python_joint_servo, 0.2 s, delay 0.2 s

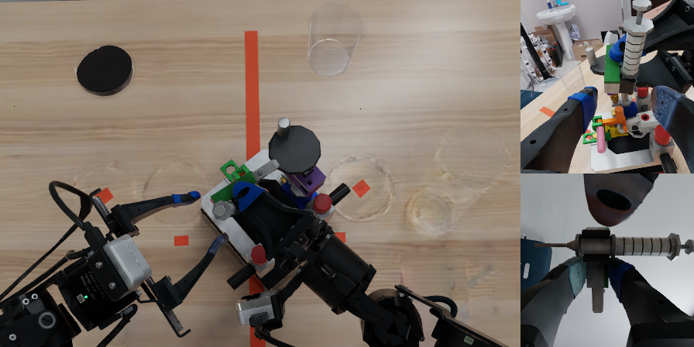R joints 19 41 -68 94 -75 -25 -17, 300 9 230, 69 72 9, -26 12 96, 18. L joints -21 -57 68 98 -33 -4 -32, 273 42 225, 53 -84 -3, -84 -52 -16, 43. Camera 129 -4 816, 30 -1 -95, -4 -100 0
right.servo_j([0.327, 0.713, -1.183, 1.642, -1.314, -0.433, -0.303])
right.gripper.move(0.018)
left.servo_j([-0.367, -1.003, 1.190, 1.710, -0.573, -0.068, -0.565])
left.gripper.move(0.043)

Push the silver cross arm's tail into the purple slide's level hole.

right.gripper.move(0.000)
left.servo_j([-0.392, -0.957, 1.189, 1.688, -0.567, -0.068, -0.536])
left.gripper.move(0.044)
